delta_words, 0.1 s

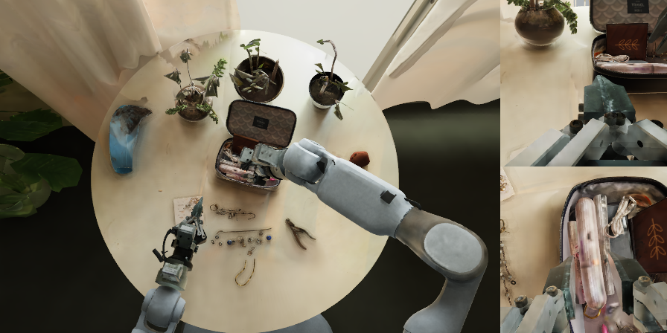R -14 1273 251, -46 88 11, 24 1 97, 31. L -131 1255 169, 26 27 93, 96 1 -27, 0. Camera 1353, 0 98 20, 100 0 0

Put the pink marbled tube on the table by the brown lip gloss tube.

R left 2 down 5 away 3 tipaway 0 open 1 L right 0 tipaway 0
